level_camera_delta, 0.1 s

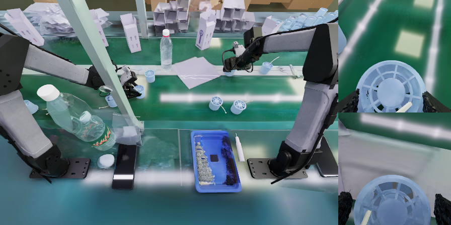R 352 518 606, -9 88 47, 98 0 18, 80. L -154 520 444, 78 59 21, 28 -3 -96, 50. Camera 556, 0 85 52, 100 0 0

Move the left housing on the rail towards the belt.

R500500500500500500496 L500499502501500500466
